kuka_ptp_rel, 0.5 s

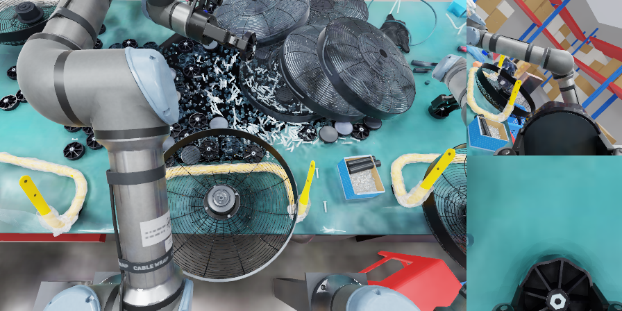R joints -122 -152 -56 -57 94 -31, 661 -825 18, 12 0 -99, -1 -100 0, 64. L joints -87 -143 -43 -175 35 136, 595 -44 375, -52 -85 1, -60 38 70, 65. Camera 86 -5 819, 42 0 -91, 0 -100 0

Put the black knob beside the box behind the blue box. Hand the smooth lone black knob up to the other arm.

R: PTP_REL {A1 0.03, A2 0.11, A3 -0.17, A4 0.04, A5 0.00, A6 0.03}
R: GRIP(24.4)
L: PTP_REL {A1 0.01, A2 -0.05, A3 0.11, A4 -0.03, A5 0.02, A6 -0.02}
L: GRIP(25.2)
